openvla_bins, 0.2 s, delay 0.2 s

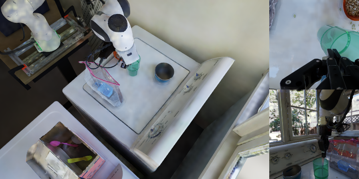R -27 -142 982, 9 27 96, 34 -91 23, 2. Camera 984, 0 -45 -89

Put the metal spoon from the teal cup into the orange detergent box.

129 119 114 128 128 128 0
